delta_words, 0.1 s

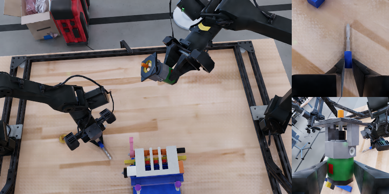R 54 594 356, -65 38 -66, -42 55 73, 40. L -173 891 255, 31 85 -43, -78 -2 -62, 11. Camera 904, -1 90 44, 100 1 0

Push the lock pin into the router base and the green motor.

R right 0 close 40 L right 5 up 32 near 1 tipnear 1 ccw 3 tipright 1 close 11
